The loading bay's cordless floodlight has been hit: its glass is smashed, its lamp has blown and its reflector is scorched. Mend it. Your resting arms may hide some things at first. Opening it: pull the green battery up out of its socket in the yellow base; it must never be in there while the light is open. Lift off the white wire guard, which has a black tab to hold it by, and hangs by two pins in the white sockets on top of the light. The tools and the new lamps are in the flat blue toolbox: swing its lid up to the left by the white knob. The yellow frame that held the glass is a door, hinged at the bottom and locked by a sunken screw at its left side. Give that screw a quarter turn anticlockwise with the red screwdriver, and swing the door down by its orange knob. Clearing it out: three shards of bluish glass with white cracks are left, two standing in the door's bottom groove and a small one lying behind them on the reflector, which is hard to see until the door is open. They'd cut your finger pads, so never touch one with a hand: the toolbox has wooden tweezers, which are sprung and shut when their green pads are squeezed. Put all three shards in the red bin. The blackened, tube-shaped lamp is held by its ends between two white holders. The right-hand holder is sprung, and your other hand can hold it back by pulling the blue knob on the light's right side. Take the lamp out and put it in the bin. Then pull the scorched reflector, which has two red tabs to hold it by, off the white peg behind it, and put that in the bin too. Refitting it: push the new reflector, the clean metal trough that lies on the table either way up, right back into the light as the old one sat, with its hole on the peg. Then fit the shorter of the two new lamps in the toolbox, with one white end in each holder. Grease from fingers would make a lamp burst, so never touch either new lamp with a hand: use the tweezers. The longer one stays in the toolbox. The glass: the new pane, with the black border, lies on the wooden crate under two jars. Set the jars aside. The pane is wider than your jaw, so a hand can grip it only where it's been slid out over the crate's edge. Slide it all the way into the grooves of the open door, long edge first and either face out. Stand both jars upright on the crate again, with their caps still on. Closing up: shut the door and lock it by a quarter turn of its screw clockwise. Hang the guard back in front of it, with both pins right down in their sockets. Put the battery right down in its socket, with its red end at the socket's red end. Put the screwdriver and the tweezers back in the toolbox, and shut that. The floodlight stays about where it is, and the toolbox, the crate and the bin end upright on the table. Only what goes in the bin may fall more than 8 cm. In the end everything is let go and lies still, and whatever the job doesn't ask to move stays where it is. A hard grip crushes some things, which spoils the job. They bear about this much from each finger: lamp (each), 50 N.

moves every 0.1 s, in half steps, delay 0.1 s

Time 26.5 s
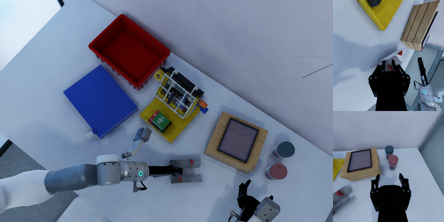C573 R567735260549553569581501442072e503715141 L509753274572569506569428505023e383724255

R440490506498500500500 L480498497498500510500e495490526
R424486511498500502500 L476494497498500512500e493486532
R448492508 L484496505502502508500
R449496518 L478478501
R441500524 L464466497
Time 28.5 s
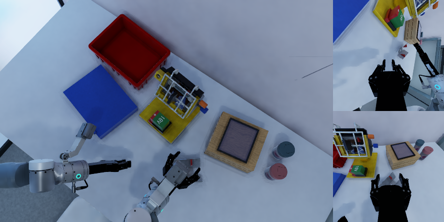C573 R513732281552555566578500438072e480731165 L465745279573565521568430478023e336710265

R451504536 L438500505516504495500
R436504549 L420506507518504499500
R459502530502502500500 L446508502510504502500
R461504534 L446508508512504500500
R456508544 L438502513516504495500
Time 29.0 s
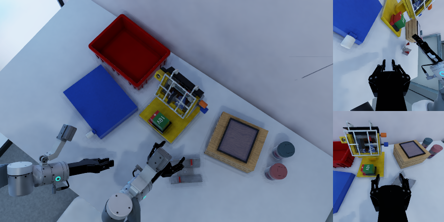C573 R503734289554554564576500435072e473731174 L453743281578558525563430466023e320697264

R444510554500500500500 L422510513518504499500
R465504535e469496535 L446510506512504502500
R465506535500502498500e469494533 L449510516514506501500
R458512544 L443500530520506495500
R448512552 L430508539524506499500
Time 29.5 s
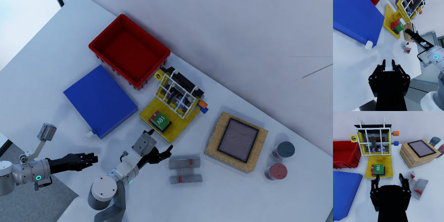C573 R492736300555554563576499435072e467730183 L439743286581549531558433453023e311679265

R472514547 L442512548522506499500
R490518542 L456512556522506499500
R499516536 L464510558520504499500
R507516532 L490514542512504500500
R517516527e527486523 L509518530506502500500
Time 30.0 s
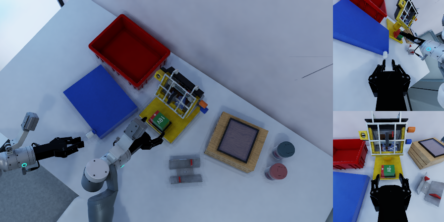C573 R489741310555554564576499435072e466727191 L429745298584543534554442439023e309669267

R519516521e531486521 L519508525
R519508515 L517504521504500498500
R513508513 L517502515
R510508512 L514504509
R510508510 L514504507
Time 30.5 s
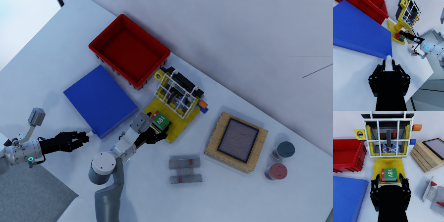C573 R492744315555554563576499435072e470725194 L433747302584541534553443438023e310676266

R510506510e523488513 L514504507
R510506510e527486515 L514504507
R512502510 L512504508
R506502506 L508504504
L504502502
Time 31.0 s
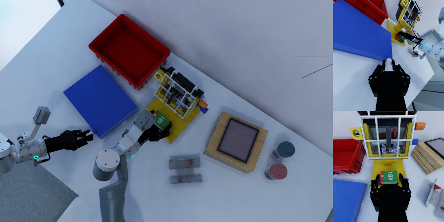C573 R495746317555554563576499435072e473723196 L436748304585541535553443438023e311680265

hold
hold
hold
R498498502500500500460
R496498502500500502460
R496498502500500502460
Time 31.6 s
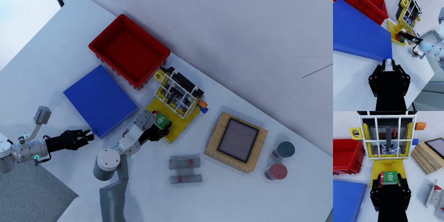C573 R494746317555554563576499435054e473723196 L436748304585541535553443438023e311681265

R500500500500502500460
R500500500500500500460
R500500500500500500460
R500482500
R500466500
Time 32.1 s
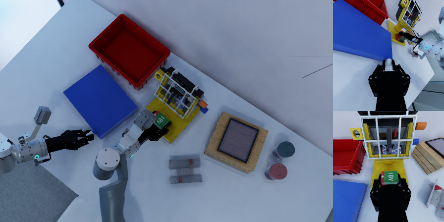C573 R494745317555555563576499435054e474722197 L436748304584541535553443438023e311681265

R498454502e514488511
R500452502e517488513
R504466502
R502486502
hold
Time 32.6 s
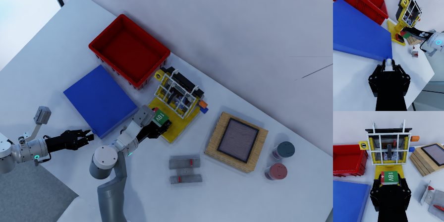C573 R494737317555554563576499435054e475721199 L436749304584541535553443438023e311682264

hold
Le493518478
Le488538456
L496504498e490548444
L496504498e491550438
L494506496e495554432
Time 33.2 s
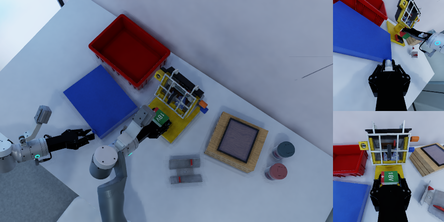C573 R494737317555554563576499435054e475721199 L437747304585540535552443437023e310689257

L490510496e499558426
L488508498e503558422
L488508500e509560418
L488506502e515560417
L488504504e521560417
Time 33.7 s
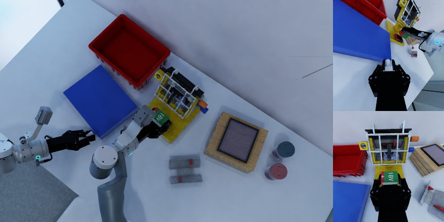C573 R494737317555554563576499435054e475721199 L437748303585540534552442437024e312700244

L488504504e529558419
L490504506e535558421
L490506506e541556422
L490506506e547554424
L490506504e551552426
